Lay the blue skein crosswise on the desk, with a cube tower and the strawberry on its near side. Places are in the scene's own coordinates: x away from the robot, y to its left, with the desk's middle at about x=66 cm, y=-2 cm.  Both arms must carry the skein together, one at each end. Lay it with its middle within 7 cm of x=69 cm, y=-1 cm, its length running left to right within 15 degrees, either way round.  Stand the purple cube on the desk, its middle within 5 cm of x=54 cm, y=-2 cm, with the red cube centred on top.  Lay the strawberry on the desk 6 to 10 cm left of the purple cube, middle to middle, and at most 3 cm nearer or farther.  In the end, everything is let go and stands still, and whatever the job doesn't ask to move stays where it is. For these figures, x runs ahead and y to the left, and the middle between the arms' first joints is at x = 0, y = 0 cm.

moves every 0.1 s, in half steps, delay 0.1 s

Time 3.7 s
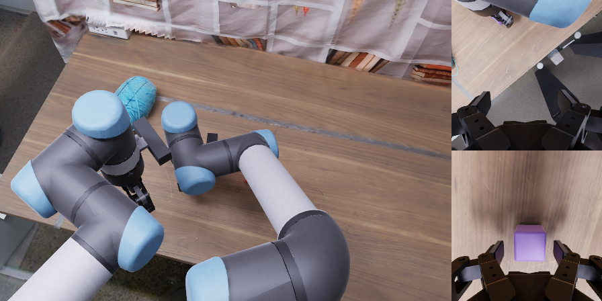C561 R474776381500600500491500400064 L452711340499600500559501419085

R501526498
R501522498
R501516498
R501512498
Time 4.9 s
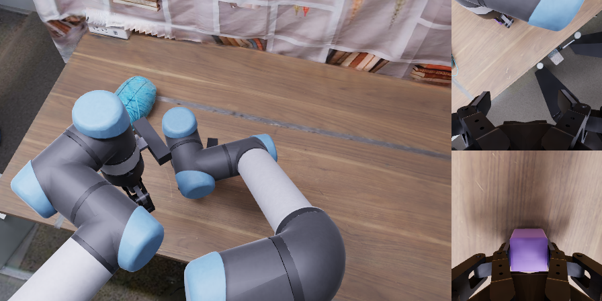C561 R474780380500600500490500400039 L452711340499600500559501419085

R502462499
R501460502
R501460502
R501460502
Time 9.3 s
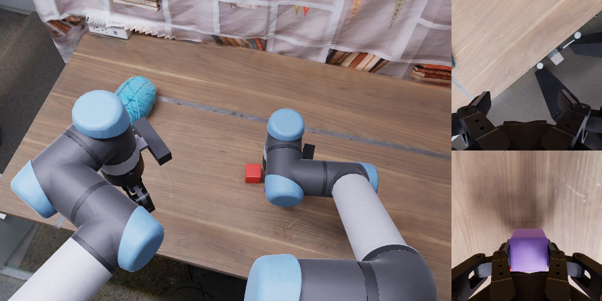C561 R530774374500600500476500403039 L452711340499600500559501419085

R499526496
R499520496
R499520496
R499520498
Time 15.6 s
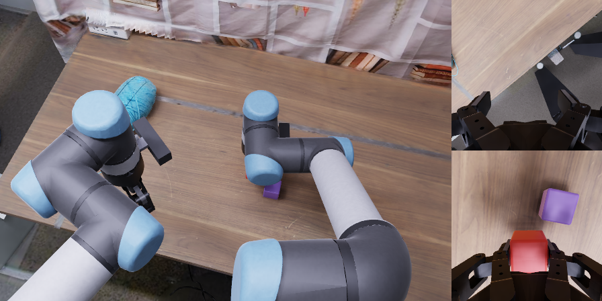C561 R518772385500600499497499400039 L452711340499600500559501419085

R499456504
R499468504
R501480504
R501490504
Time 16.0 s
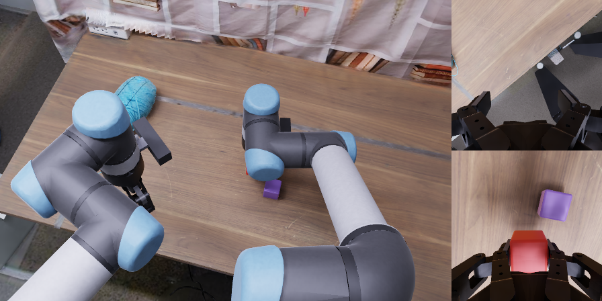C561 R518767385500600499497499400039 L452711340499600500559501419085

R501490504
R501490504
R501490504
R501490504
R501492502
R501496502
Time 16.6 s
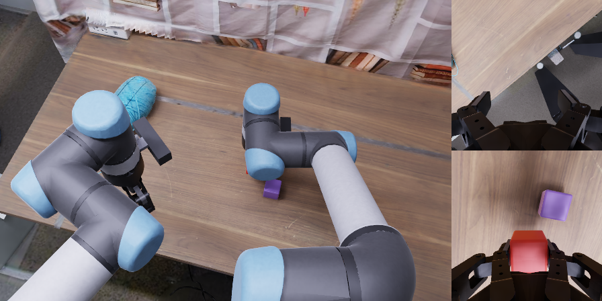C561 R518766385500600500497500400039 L452711340499600500559501419085

hold
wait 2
R527496478500512500490
R573492433500536500490
R591490414500546500490
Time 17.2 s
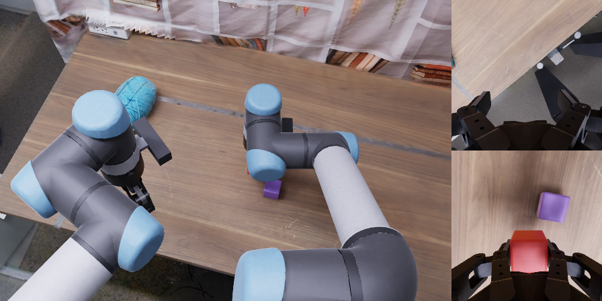C561 R521765383500600500492500400039 L452711340499600500559501419085

R559492441500530500490
R518498483500508500490
hold
hold
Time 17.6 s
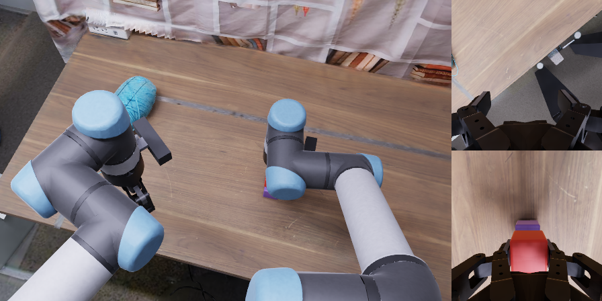C561 R530764374500600500476500403039 L452711340499600500559501419085

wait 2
R499510498
R499518498
R499522498
R500524500
R499520498
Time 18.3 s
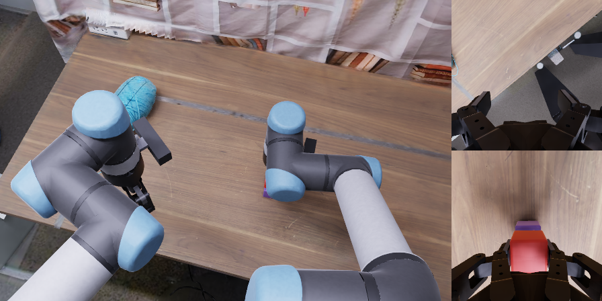C561 R530766374500600500476500403039 L452711340499600500559501419085

R499518498
R499512496
R499510498
R499508498498500501525
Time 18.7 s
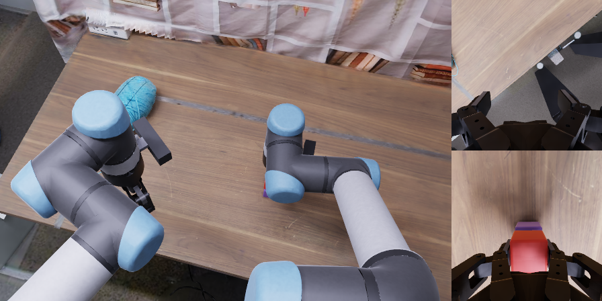C561 R530768374500600500476500403039 L452711340499600500559501419085

R499508498498500501525
R499506498500500500525
R499506498500500500519
R499494498500500500527
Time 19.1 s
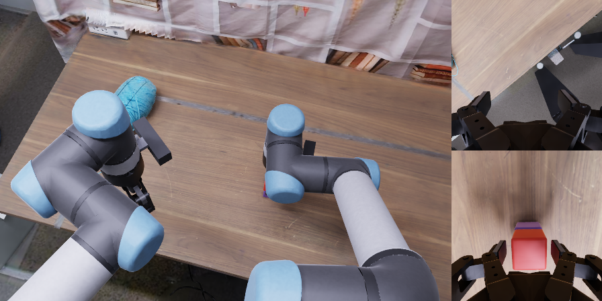C561 R530769374500600500476500403063 L452711340499600500559501419085

R499480498498500501522
R499470498500500500519
R500468500500500500507
R500466500
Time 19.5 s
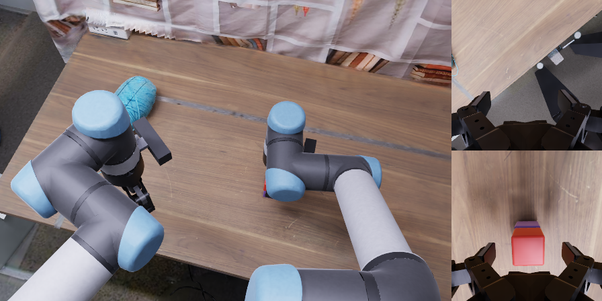C561 R530765374500600500476500403085 L452711340499600500559501419085

R500466500
R500476500
R500488500
hold
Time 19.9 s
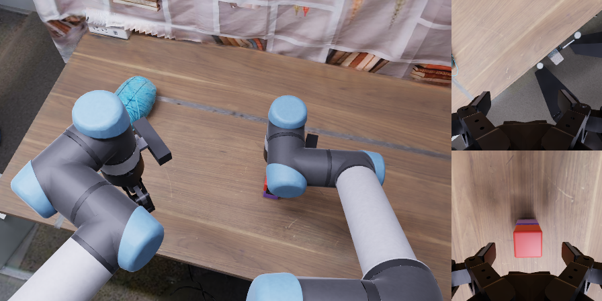C561 R530761374500600500476500403085 L452711340499600500559501419085

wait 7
R506498492
R526498464500494500500
R551496427500484500500
R572498388500476500500
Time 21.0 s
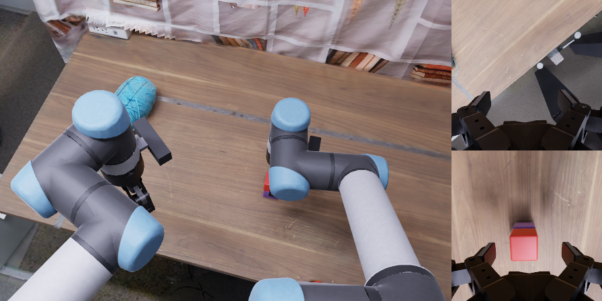C561 R534760368500600500480500402085 L452711340499600500559501419085

R578504357500472500500
R575514336500468500500
R565524324500466500500
R551532323500466500500
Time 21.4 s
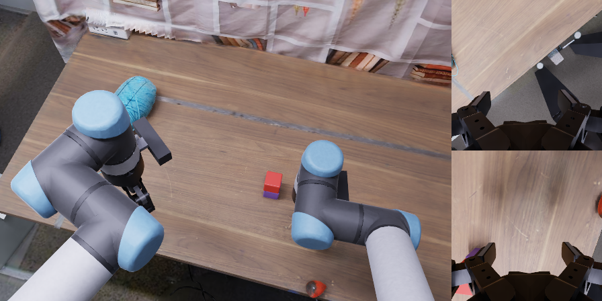C561 R548762339500600499500499400085 L452711340499600500559501419085

R533540334500470500500
R518542357500472500500
R508538388500478500500
R503526431500486500500
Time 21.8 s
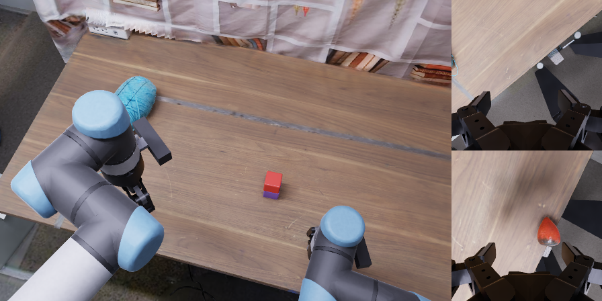C561 R552768315500600499516499401085 L452711340499600500559501419085

R500514469
R500504494
hold
hold
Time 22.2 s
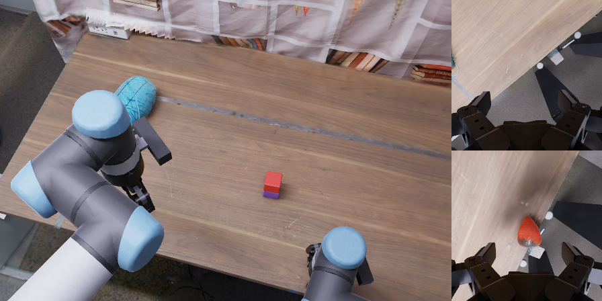C561 R552771308500600500520500402085 L452711340499600500559501419085

hold
R500512500500500500479
R502522499500502500479
R501530498500502500481
R501530498
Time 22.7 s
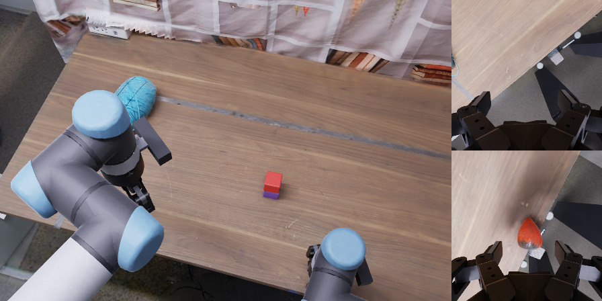C561 R553773308500600500519500402064 L452711340499600500559501419085

R499532498
R499532498
R499528498
R499524498
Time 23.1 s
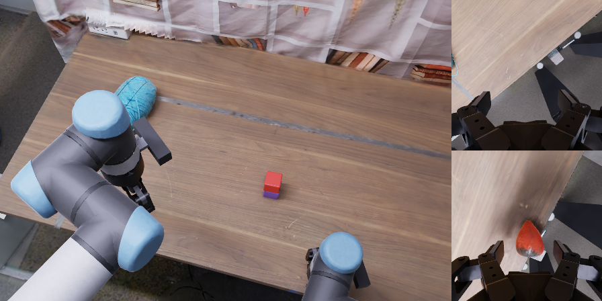C561 R553779308500600500519500402064 L452711340499600500559501419085

R499518498
R499512498
R499506498500502500460
R499502498500502500460
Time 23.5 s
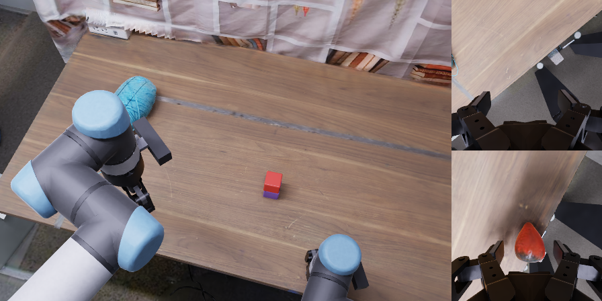C561 R553780309500600500519500402063 L452711340499600500559501419085

R499500498498502501460
R499498498498500501460
R499498498500500500466
R500498500500500500467
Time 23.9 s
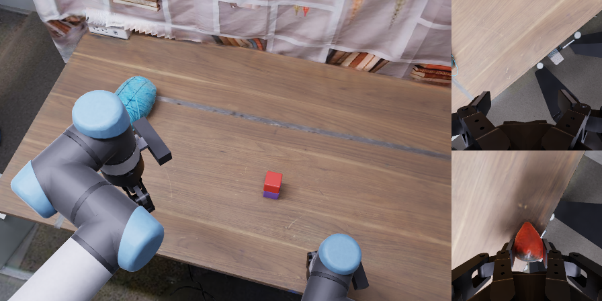C561 R553780308500600500518500402033 L452711340499600500559501419085

R500488500500500500467
R500478500500500500467
R500470500
R500468500
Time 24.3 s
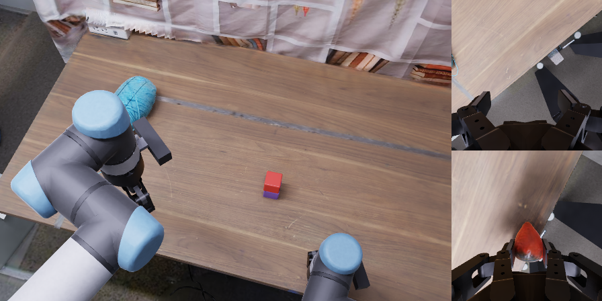C561 R553777308500600500518500402033 L452711340499600500559501419085

R500468500
R500468500
R501468502
R501468502
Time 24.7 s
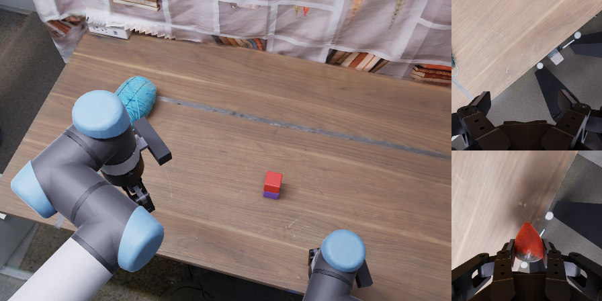C561 R553771308500600500518500402033 L452711340499600500559501419085

R501468502
R501468502
R501478502
R501490502
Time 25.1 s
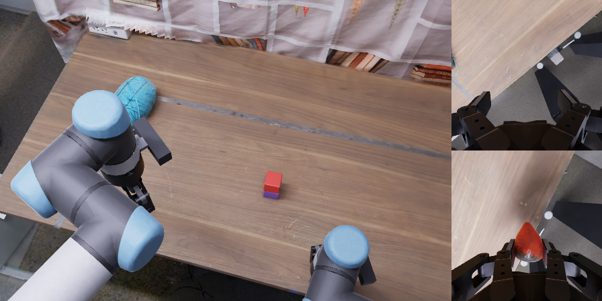C561 R553767308500600500518500402033 L452711340499600500559501419085

hold
hold
R499496511
R496484538500504500490
R488468580500508500490
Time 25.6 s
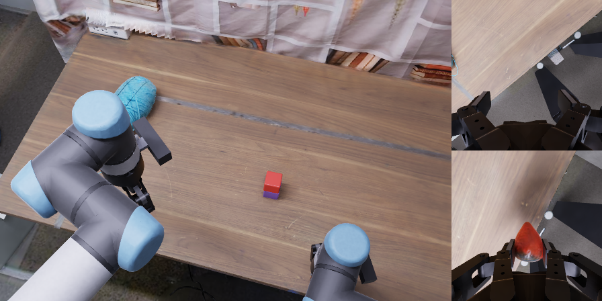C561 R553765309500600500518500402033 L452711340499600500559501419085

R475458618498512501490
R457456650498514501490
R434460673498516501490
R408470684500518500490
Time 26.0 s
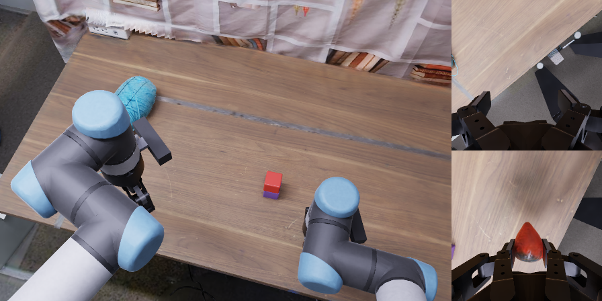C561 R547758332500600500510500401032 L452711340499600500559501419085

R386484681500518500490
R369498669500516500490
R363510646498514501490
R368518618498514501490
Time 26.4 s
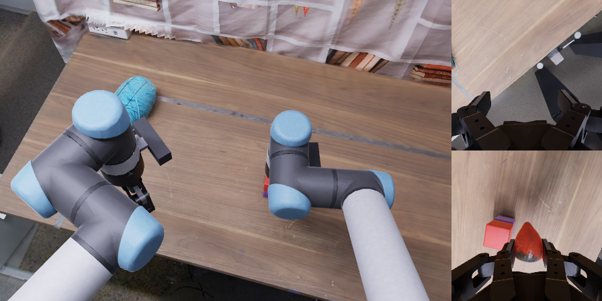C561 R524754368500600500498500400032 L452711340499600500559501419085

R390520585498512501490
R426516550500508500490
R466510519
R490506503
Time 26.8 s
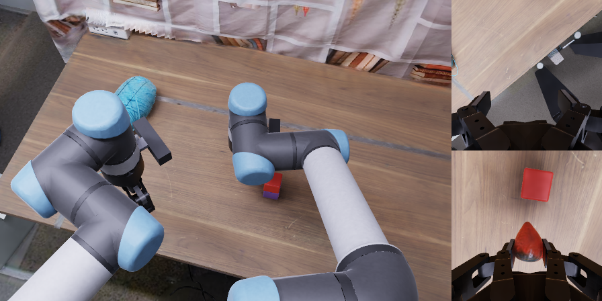C561 R509757379500600500493500400032 L452711340499600500559501419085

R498504501
R498504499
R498504499
R498504499
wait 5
R500512500
R500524500
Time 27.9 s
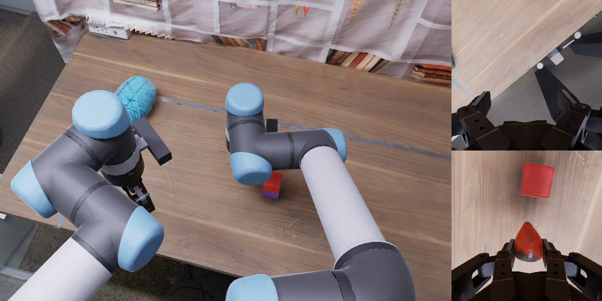C561 R509757379500600500493500400032 L452711340499600500559501419085

R500532500
R500532500
R501532498
R501534498
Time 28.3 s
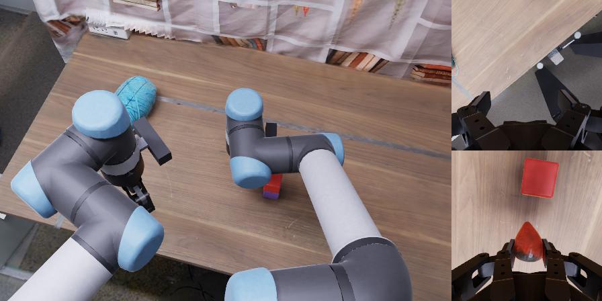C561 R509763379500600500493500400032 L452711340499600500559501419085

R501534498
R500534500
R499534498
R501534498
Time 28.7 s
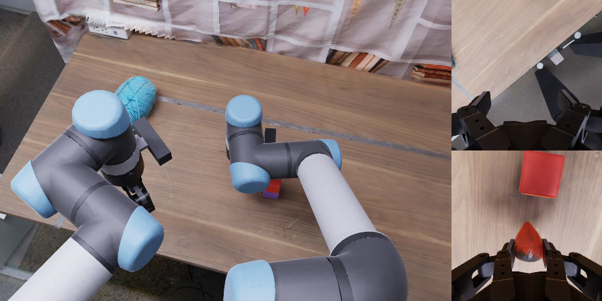C561 R508768379500600500493500400032 L452711340499600500559501419085

R501534498
R502534499
R502534499
R501532498
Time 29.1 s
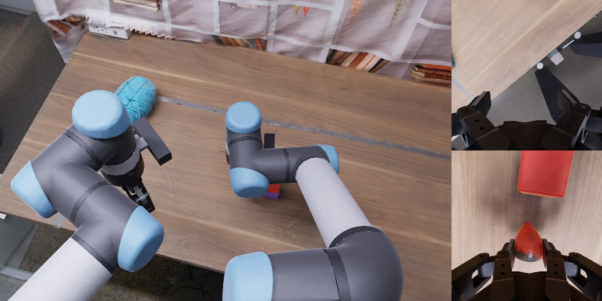C561 R508774379500600500493500400032 L452711340499600500559501419085

R501522498
R501518498
R501516498
R501516498
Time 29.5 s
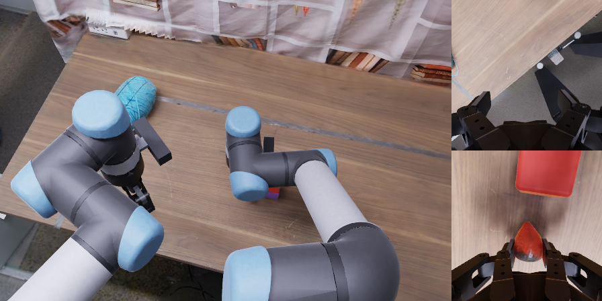C561 R508778379500600500493500400032 L452711340499600500559501419085

R502514499
R502508499
R502506499
R501504498498500501532
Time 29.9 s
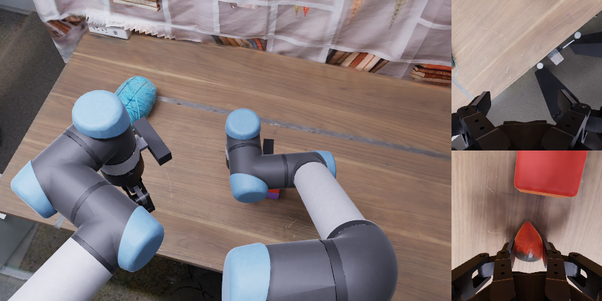C561 R508780379500600500493500400032 L452711340499600500559501419085

R501506498500500500532
R502504499500500500532
R502502499500500500524
R502488499498500501532
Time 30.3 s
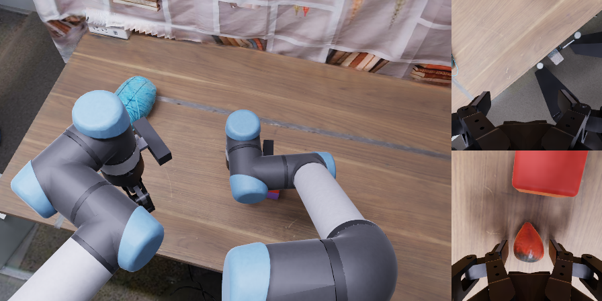C561 R508780379500600500493500400064 L452711340499600500559501419085

R502476499500500500521
R502466501500500500519
R502462501500500500507
R501462502
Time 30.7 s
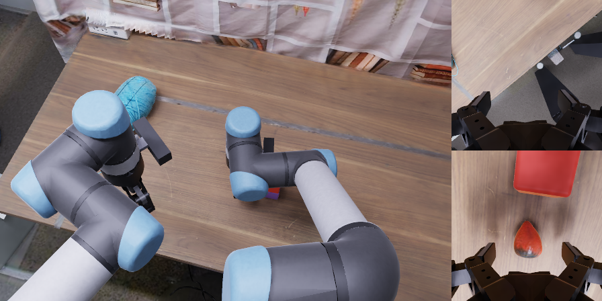C561 R508777379500600499493499400085 L452711340499600500559501419085

R501460502
R501472502
R502482501
R502490501
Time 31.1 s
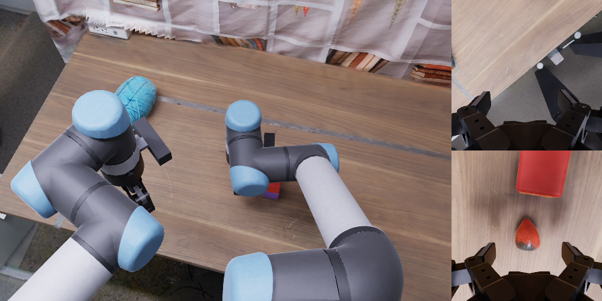C561 R508773379500600499493499400085 L452711340499600500559501419085

R501490502
R501492502
R501492502
R502492501
R502492501
R502492501
R501492502
R501492502
R500496500
R500496500
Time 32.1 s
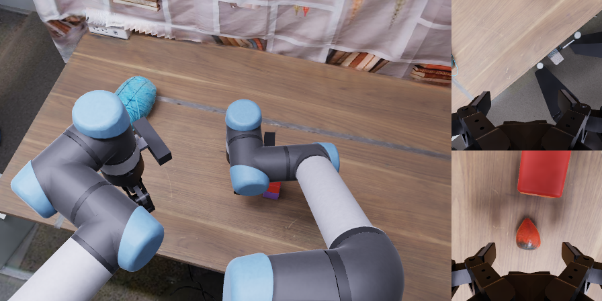C561 R508772379500600499493499400085 L452711340499600500559501419085

R500496500
R501496502
R501496502
R501496502
R500496500
R500496500
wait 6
L502498508
L507490527500496500500
L515482556500490500500
L520476590500486500500
L524476622500482500500
